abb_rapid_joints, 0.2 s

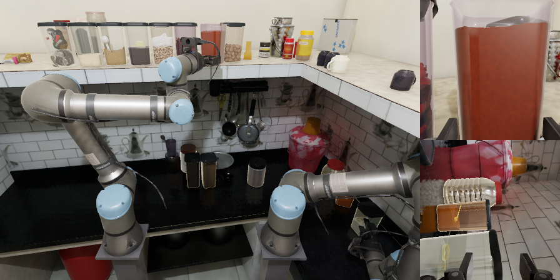R joints -29 -28 112 -69 -13 78, 183 -788 154, 96 -27 7, -9 -5 99, 53. L joints 12 -108 114 -186 -37 0, 423 -28 898, 90 -44 3, -44 -90 0, 88. Camera -644 -30 1058, 88 0 -47, 0 -100 0
T_ROB_R: MoveAbsJ [-29.2,-27.6,112.3,-69.2,-12.7,78.5], vmax, fine, tool0;
T_ROB_R: g_MoveTo 53.0;
T_ROB_L: MoveAbsJ [11.5,-108.3,113.5,-185.5,-36.7,0.1], vmax, fine, tool0;
T_ROB_L: g_MoveTo 87.6;

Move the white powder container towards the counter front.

T_ROB_R: MoveAbsJ [-26.1,-27.2,97.9,-69.8,-21.6,90.3], vmax, fine, tool0;
T_ROB_R: g_MoveTo 52.4;
